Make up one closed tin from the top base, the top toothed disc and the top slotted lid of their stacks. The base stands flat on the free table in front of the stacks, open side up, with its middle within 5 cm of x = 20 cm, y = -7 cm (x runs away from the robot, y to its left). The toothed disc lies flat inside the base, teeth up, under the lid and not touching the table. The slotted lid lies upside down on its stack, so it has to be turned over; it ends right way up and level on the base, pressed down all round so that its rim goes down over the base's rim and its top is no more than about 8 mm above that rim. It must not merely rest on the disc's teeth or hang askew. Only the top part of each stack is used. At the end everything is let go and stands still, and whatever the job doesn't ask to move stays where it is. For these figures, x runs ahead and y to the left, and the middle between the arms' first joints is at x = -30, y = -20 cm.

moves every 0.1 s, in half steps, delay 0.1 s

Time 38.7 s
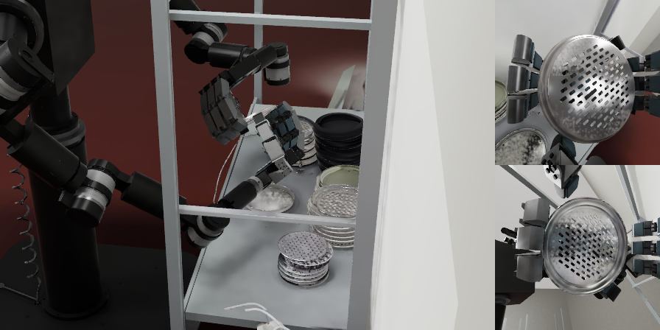C530 R508721687447423536492463408114e419726626 L494733700553578465499459409095e464720801

R513514490 L491488507
R513516490 L489484510
R513514492 L486476512
R511510494 L482472515
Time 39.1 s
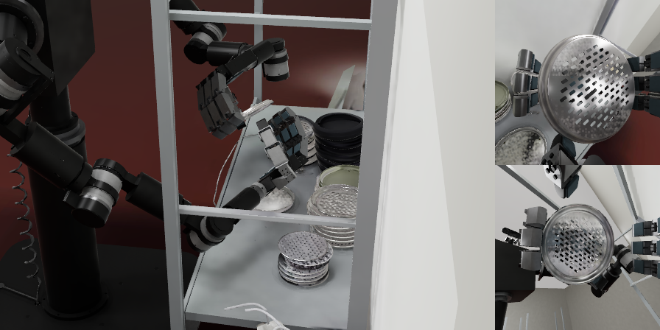C530 R510724685447423536493462408114e423725623 L492730701552578465499459409095e463721804

R505504495 L487474534503492504500
L492478556503486510500
R481500521486500486500 L498482569504480514500
R464500542472498474500 L501486573505478517500
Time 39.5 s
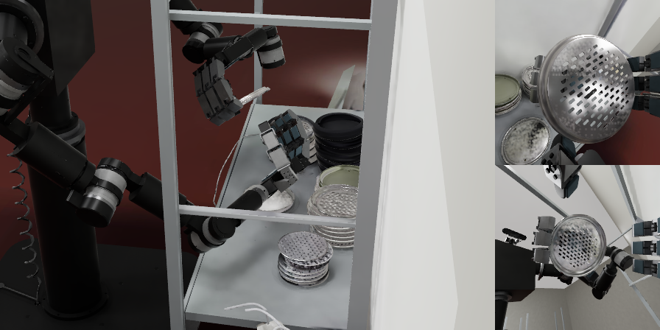C530 R511725685447423536493462408114e426723621 L490725708551580469506461408095e461723810

R459500547467498471500 L504496568505474519500
R458506545467498469500 L507504562505472521500
R462508540467500469500 L509506561505472521500e463518552
R465510538467500471500 L507506562505472519500e465516550
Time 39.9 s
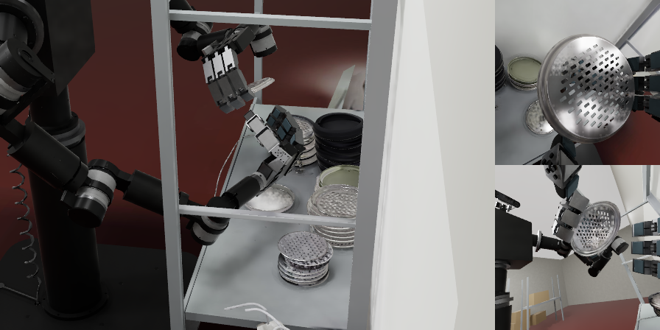C530 R504724693433446550483446418114e419727625 L490723722543588481528467410095e456727824

R469514533467500469500 L507508560507472519500
R474518526467502469500 L509510559507472521500
R479520519467502471500 L515516556505472521500
R480520517467502469500 L516522554505474521500
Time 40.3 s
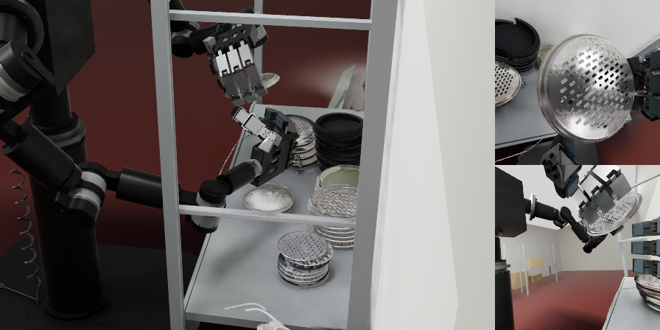C530 R497727700423480561466432435114e412730628 L493725736529595494554478419094e448730837

R489524510469502468500 L520532550507474521500
R496530503469502470500 L525540547507472521500
R503530493467504471500e491512479 L527546546507472521500
R506530489467506469500e490514477 L527548546505472519500
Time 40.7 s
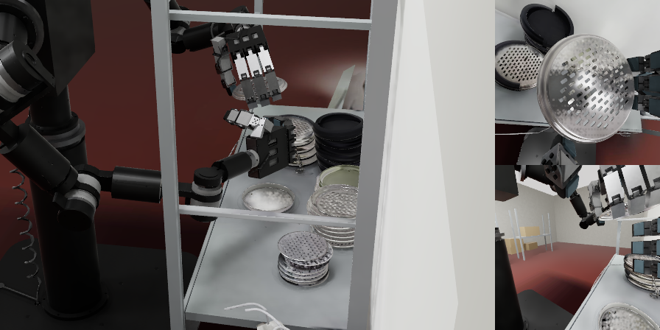C530 R495733702424513563449428453114e409732627 L497731747513599502571492430094e441730845

R510530484467506469500 L529548544505472519500
R511530482467504469500 L529548544507472521500
R517528477467506469500 L516528526504484514500
R518526475467506471500 L503508508e495504495
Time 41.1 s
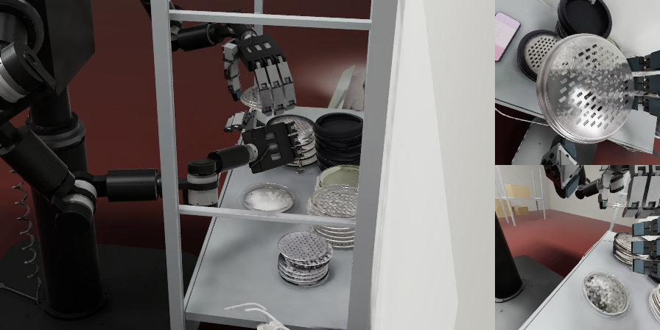C530 R497739699433545559431433473114e407734623 L503740755498600507584505445094e436731849

R521524468467506471500
R523522464467508469500
R526518460467508469500
R526516458467508471500
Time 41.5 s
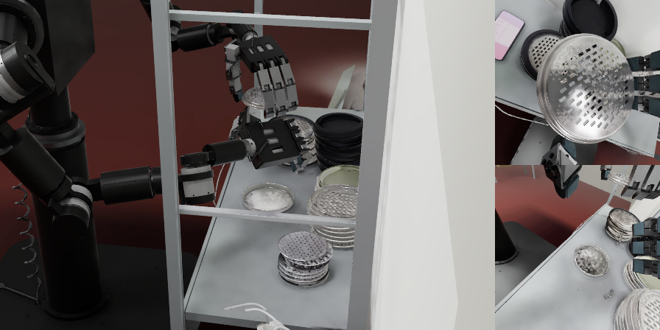C530 R502744692450572548416447492114e405736620 L503741756497600508584507446094e436731849

R529510453467510471500
R529508451467510471500e493508471
R530502445467510471500e493508471
R531500441466512473500
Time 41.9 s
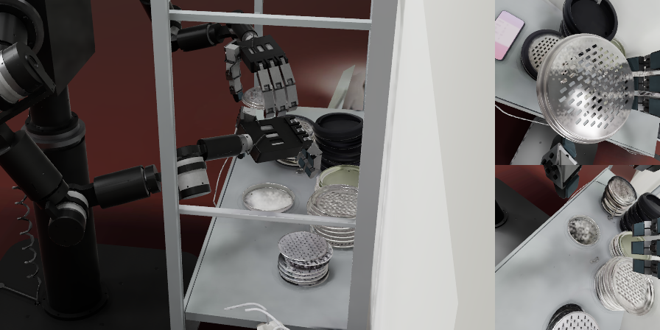C530 R507746684468589533407464507114e403737616 L503741756497600508584507446094e436731849

R532496434468516475500
R532494430468518475500
R533506422470522478500
R531522414473526482500
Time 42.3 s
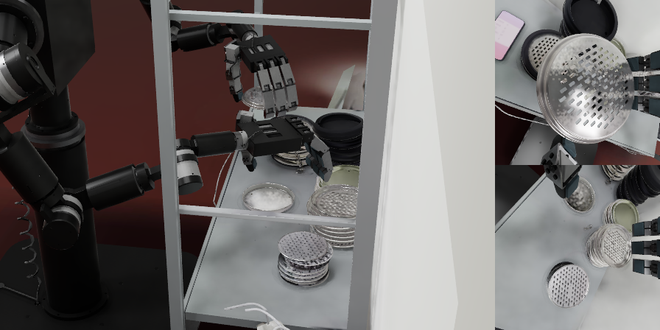C530 R515745668491599509404489526114e400738614 L503741756497600508584507446094e436731849

R522546416485530492500
R514564421494532501500
R511572424499534504500
R511572426501534506500
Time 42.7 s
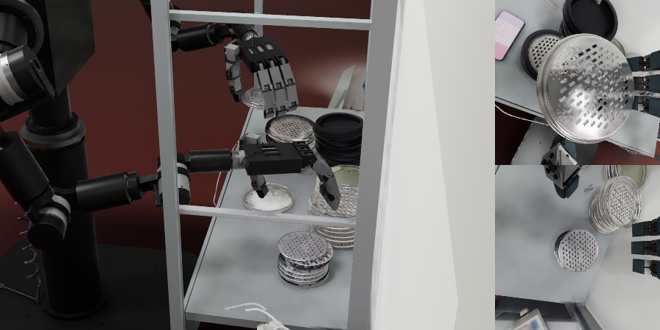C530 R520755650497600500412497548114e393739617 L503741756497600508584507446094e436731849

R506542461501518504500
R501512492
hold
hold
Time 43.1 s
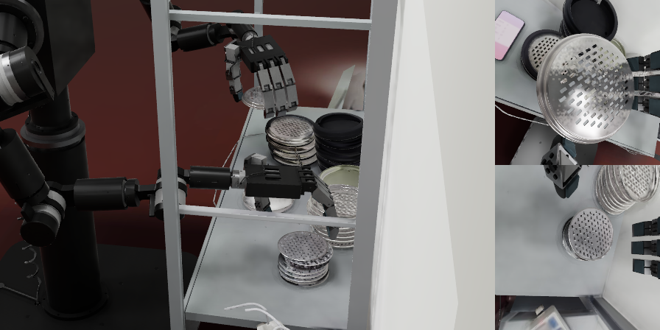C530 R521763642494600501418495557114e390739621 L503741756497600508584507446094e436731849

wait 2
R471508494494500499500
R440516491486500498500
R434526490486500500500
R440530491488498500500
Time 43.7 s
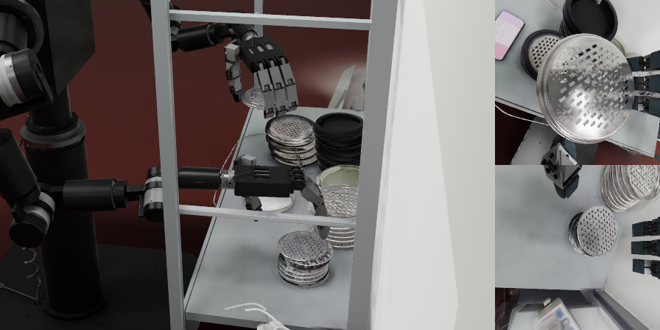C530 R514764641496600495418499558114e383740621 L503741756497600508584507446094e436731849

R467532493492500501500
R490532498
R498516500
hold
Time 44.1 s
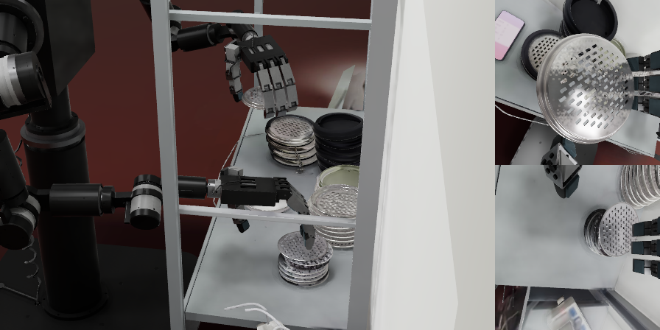C530 R507771640494599490418501558114e376740620 L503741756497600508584507446094e436731849

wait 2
R500502500
R500504500
R500506500
R500506500
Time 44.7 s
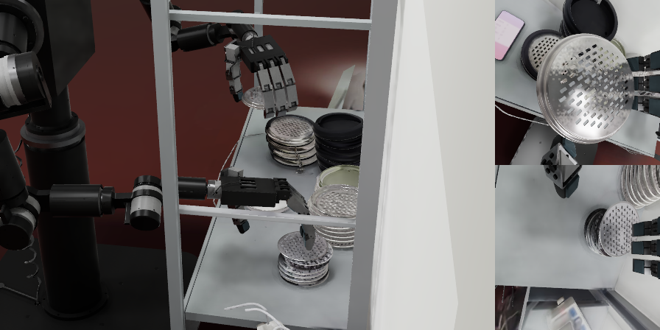C530 R508771640495599490418502558114e376740619 L503741756497600508584507446094e436731849

R500504500
hold
R500502498
R500504500
R500506500
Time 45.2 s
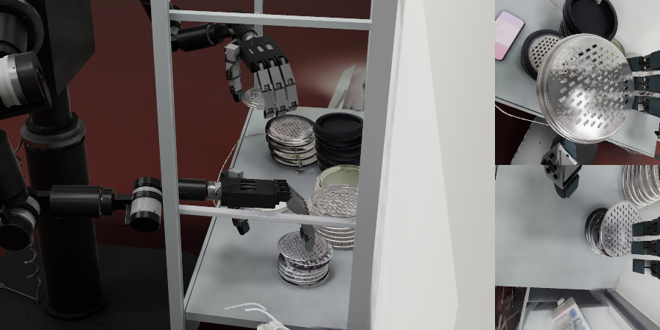C530 R508772640495599490418502558114e376740619 L503741756497600508584507446094e436731849

R500506500
hold
R500502500
R500504500
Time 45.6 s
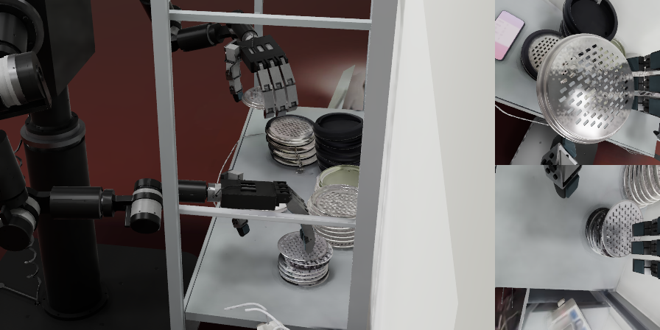C530 R508773640495599490418502558114e376740618 L503741756497600508584507446094e436731849

R500504500
R500504500
R500504500
R502504500
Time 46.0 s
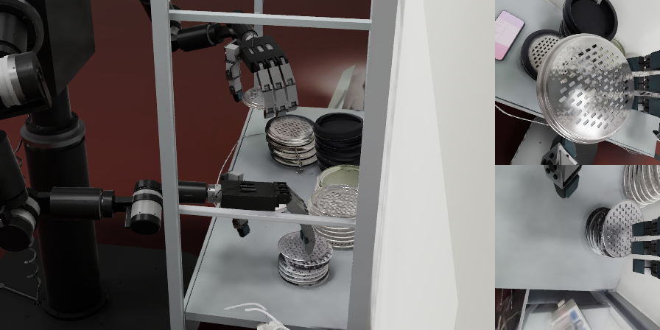C530 R508774640495599490419502558114e377741618 L503741756497600508584507446094e436731849

hold
hold
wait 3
R503500506
R507500509
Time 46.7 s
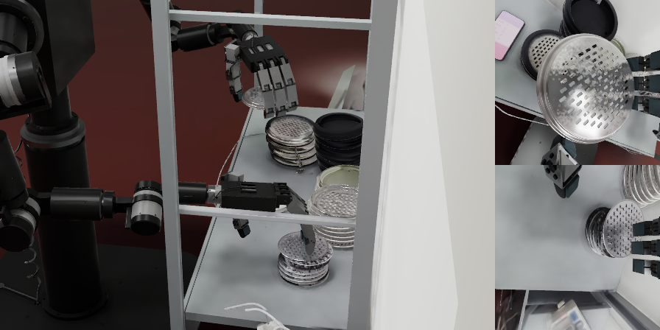C530 R508774640495599490419502558114e377741618 L503741756497600508584507446094e436731849

R510500513
R512502514
R513500518
R513500518
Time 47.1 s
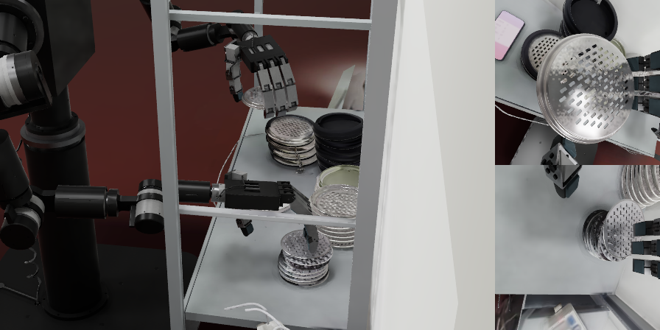C530 R510774642495599491419502558114e379740620 L503741756497600508584507446094e436731849

R513500518
R513500518
R513500518
R513500518
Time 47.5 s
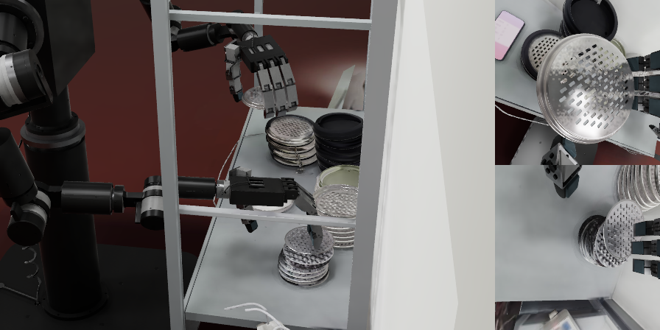C530 R513775646495599490418502558114e382739623 L503741756497600508584507446094e436731849

R508500511
R503500504
hold
hold
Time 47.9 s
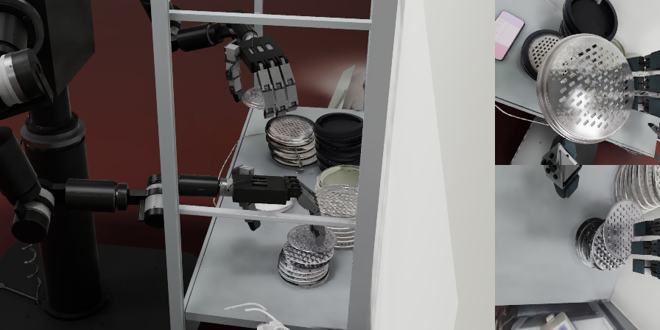C530 R514775648495599490418502558114e383739625 L503741756497600508584507446094e436731849

R500488500
R500476500
R528478500506498499500
R555482500512496498500
R568490496512496498500
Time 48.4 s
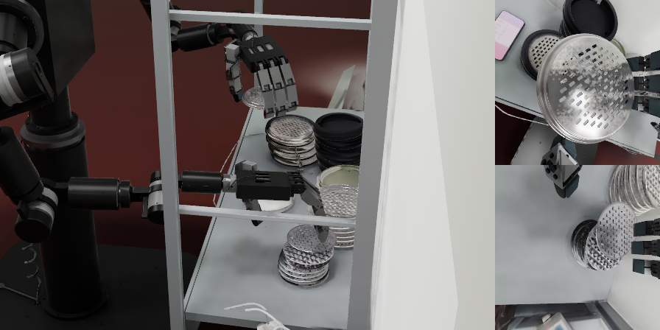C530 R518772648495600493418500557114e387739624 L503741756497600508584507446094e436731849

R570496497512496500500
R556508496508498499500
R540518496504498499500
R520512499
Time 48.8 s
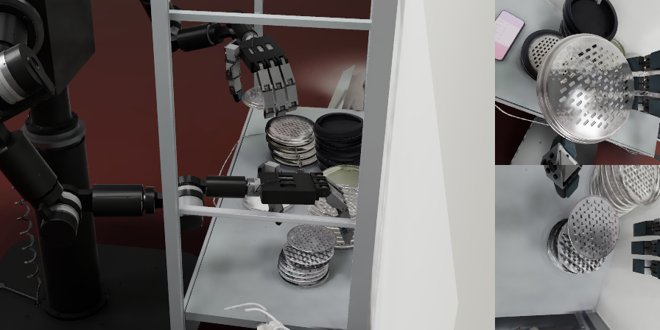C530 R530771648496600500417496555114e399738617 L503741756497600508584507446094e436731849

R506502497
hold
hold
hold
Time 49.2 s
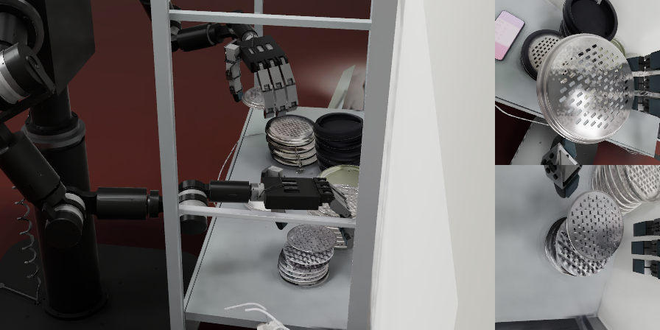C530 R531774648494600501416495554114e402738614 L503741756497600508584507446094e436731849

hold
R504512497498500498500
R505522495496500499500
R501526494
R499524496
R500514498
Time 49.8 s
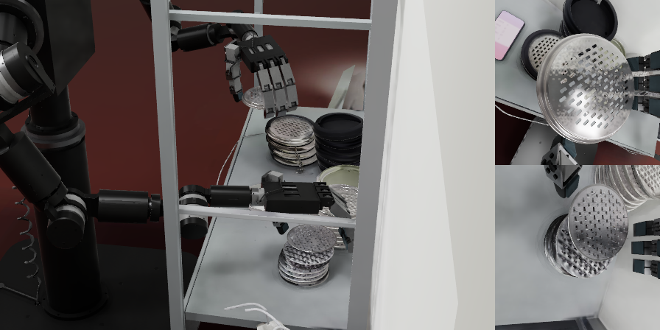C530 R532777647495600499416497554114e403738613 L503741756497600508584507446094e436731849

hold
hold
hold
R504500501500500500476
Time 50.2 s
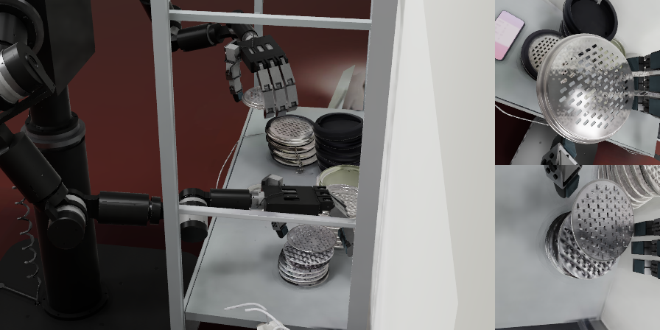C530 R531780647495600499416496554114e403738612 L503741756497600508584507446094e436731849

R510500502500500500476
R508500501
R502498500
hold
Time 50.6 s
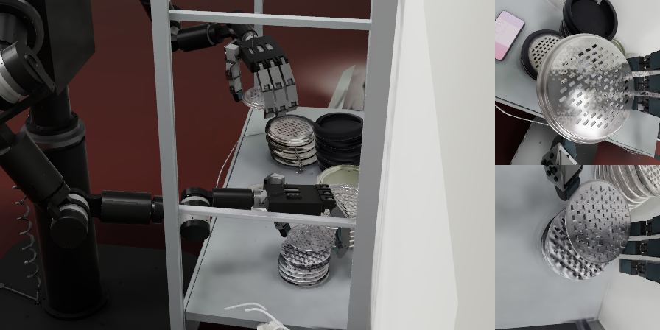C530 R533779647495600499416497554091e404737612 L503741756497600508584507446094e436731849

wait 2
R500496500
R502490500
R502482502
R501480504
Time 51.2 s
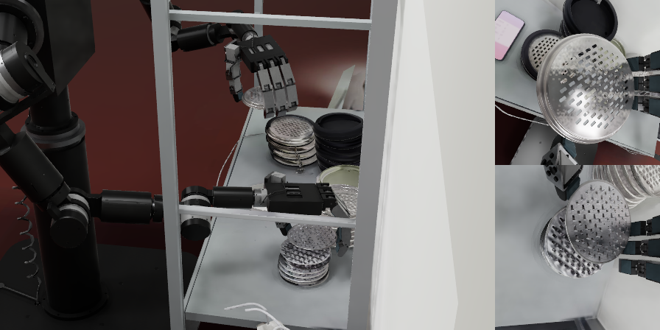C530 R533777647496600499416497554091e404737613 L503741756497600508584507446094e436731849

R500470510
R500464514
R500476512
R499494504
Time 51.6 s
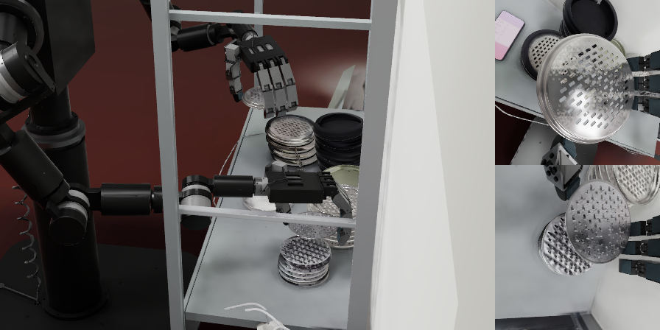C530 R534770649496600499416497554091e404737617 L503741756497600508584507446094e436731849

hold
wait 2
R485486519500498500496
R467470535500494500500
R454472560502490502500
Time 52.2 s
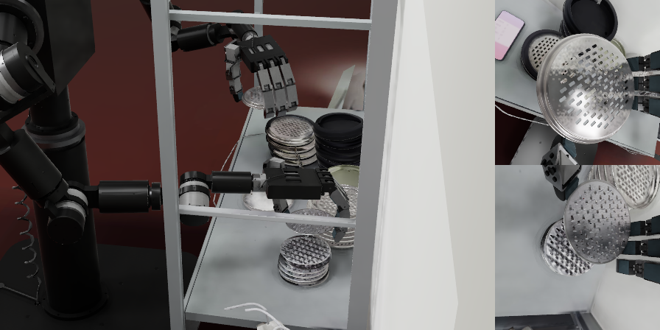C530 R533770650496600499416497554087e403737618 L503741756497600508584507446094e436731849

R450482570502488502500
R446490583502486500500
R445494587502484500500
R447496591502484500500
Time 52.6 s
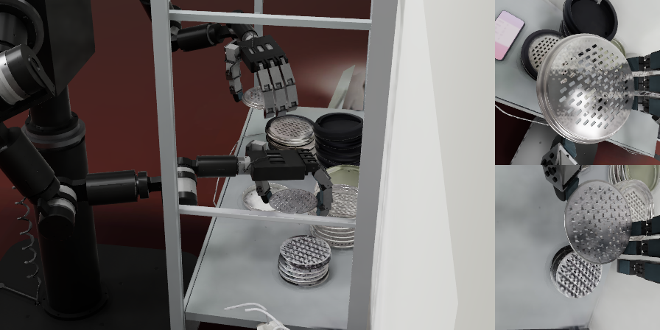C530 R521765667496600500411496545087e395737624 L503741756497600508584507446094e436731849

R449496591502484500500
R456500594502484502500
R462504597502486500500
R471506600502486500500
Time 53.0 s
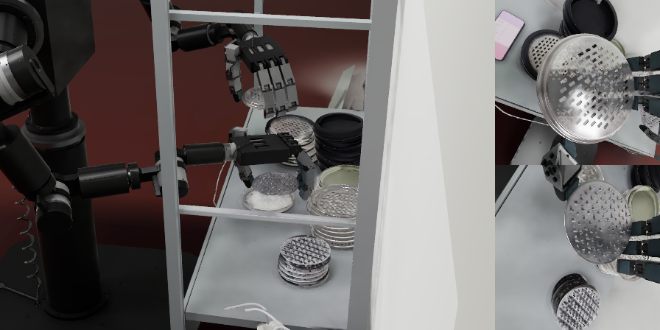C530 R511765686495600501406495535087e391737629 L503741756497600508584507446094e436731849

R477508601502484500500
R486520591502486500500
R489532585500490500500
R499546563500494500500
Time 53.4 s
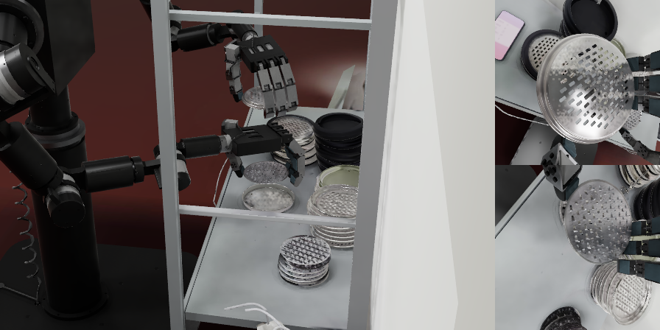C530 R506769706495600501403495525087e394735633 L503741756497600508584507446094e436731849

R505556548
R511562533
R512562528
R508534515
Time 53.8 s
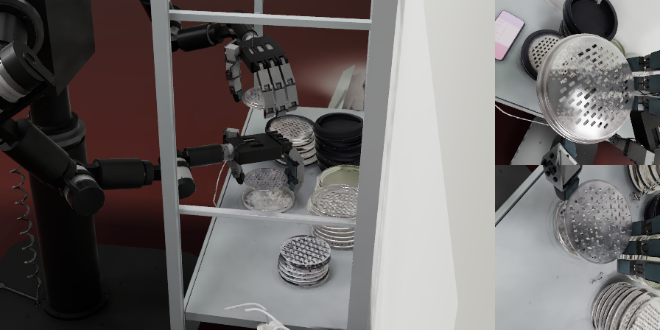C530 R507782716494600502403494523087e401732636 L503741756497600508584507446094e436731849

R505504503
hold
hold
hold
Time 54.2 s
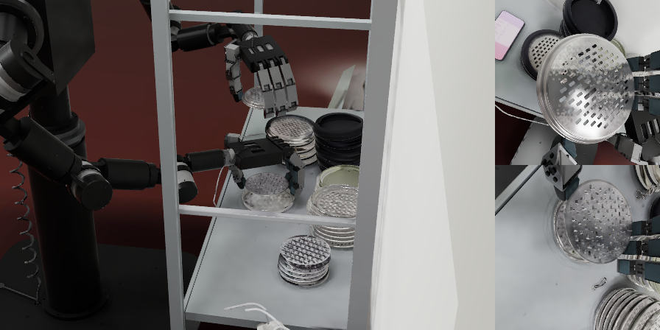C530 R507785717494600501403494523087e405731637 L503741756497600508584507446094e436731849

hold
R503512506
R505524509502498502500
R505524505
R504522499
R502510500
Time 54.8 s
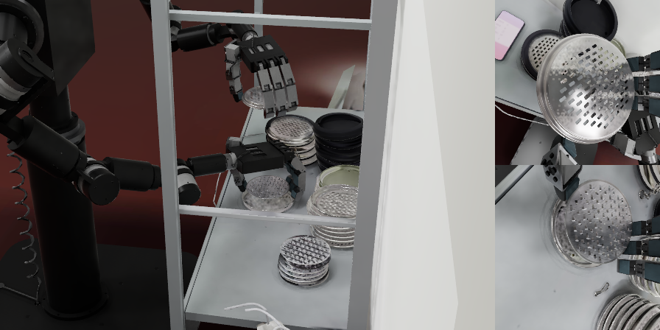C530 R508789718494600502403493522087e408729637 L503741756497600508584507446094e436731849

hold
hold
hold
R500502500
R500504500
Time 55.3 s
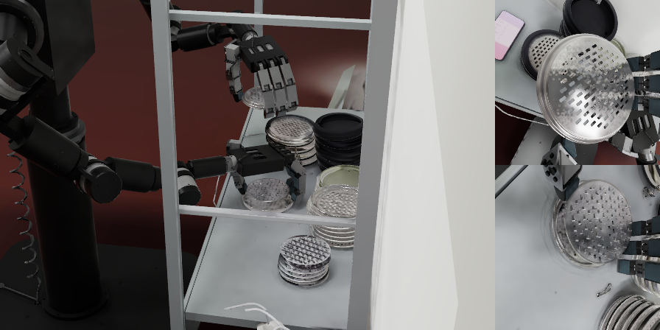C530 R508790718494600502403493522087e409729638 L503741756497600508584507446094e436731849

R502504500
R500506500
R500504500
hold
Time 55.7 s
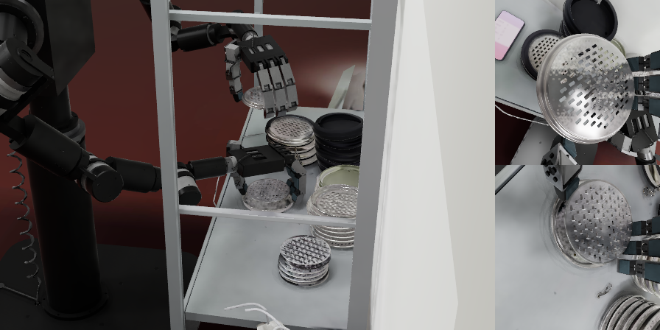C530 R509790718494600502403493522087e409729638 L503741756497600508584507446094e436731849

R500502500
R500504500
R500506500
R500506500
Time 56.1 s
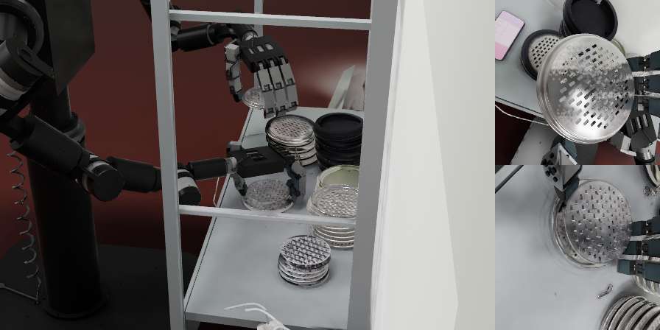C530 R509791718494600502403494522087e410728638 L503741756497600508584507446094e436731849

hold
hold
hold
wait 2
R500498500500500500514
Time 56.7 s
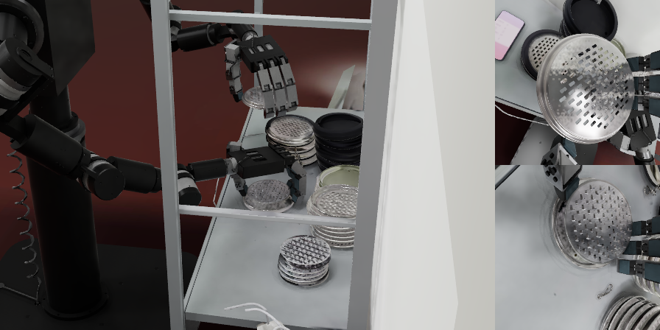C530 R509791718494600503403494522087e410728638 L503741756497600508584507446094e436731849

R500496500500500500514
hold
hold
hold
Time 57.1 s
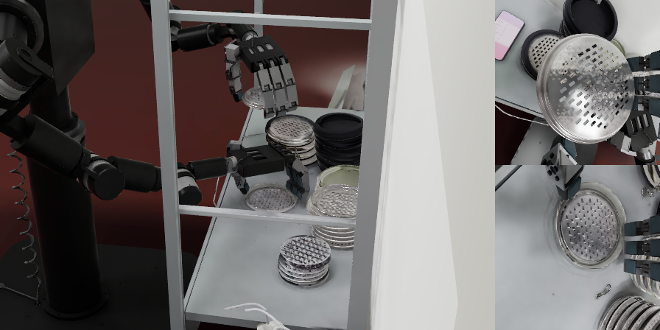C530 R509790719495600503403494522099e410728638 L503741756497600508584507446094e436731849

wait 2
R498480498
R497458496
R470440476503496493500
R445430456506492489500
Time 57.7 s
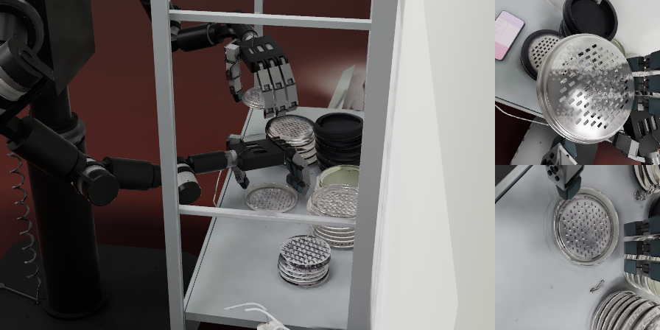C530 R508784718496600503402496521099e405731635 L503741756497600508584507446094e436731849

R430442438506492487500
R427448430506492487500
R425458422506490485500 L507520469498492500500
R427466416506490485500 L515540437496484503500
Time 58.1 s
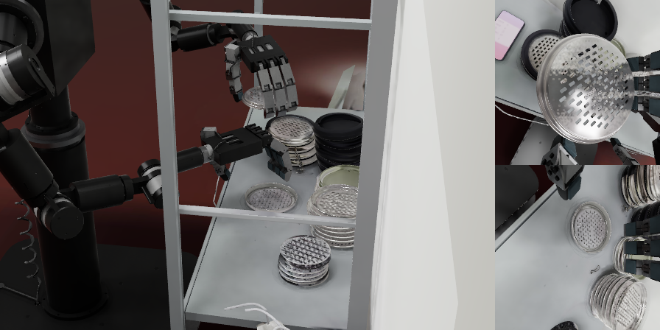C530 R494770705507599508401505515099e390741616 L503742755497600508585506447094e435732847

R428472412506490485500 L517546425497482505500
R428472412505490483500 L519544424497480505500
R428472414505490483500 L517544425497482505500
R426472414505490483500 L515546427494482503500
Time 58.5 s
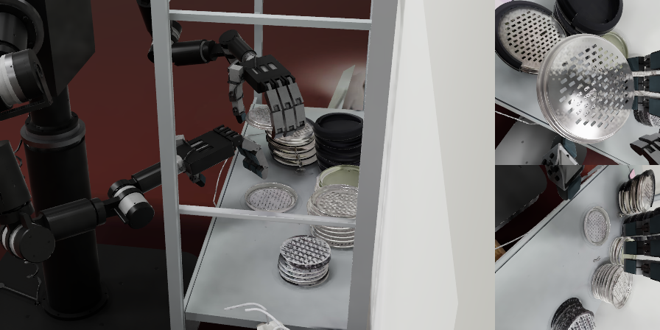C530 R479763688518597514402517508099e379742591 L506751740493600505591508458095e431737834

R458486448503494491500 L512552435496486503500e466520420
R489498483 L510558444497490505500
L507560454498494502500
L502562461
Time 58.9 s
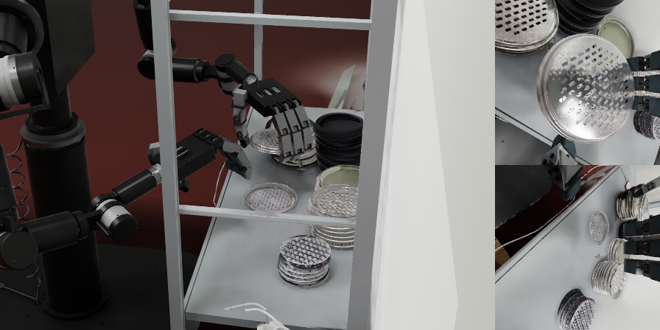C530 R471760679522596516402522505099e375739577 L509761729492600502594508466095e426741821

L503562465
L501562465
L501562465
L501564465
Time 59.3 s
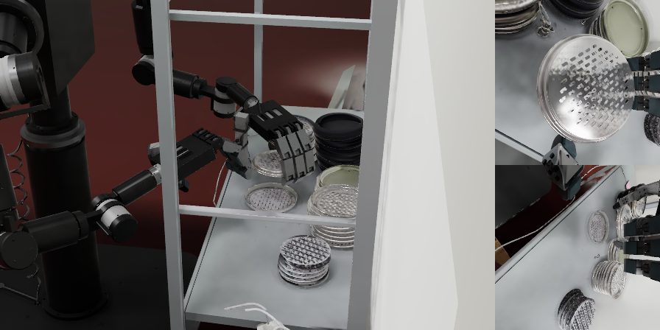C530 R471760679522596516402521505099e375739577 L510777721492600503594508468095e423741810

L501534480
L499506492
hold
hold
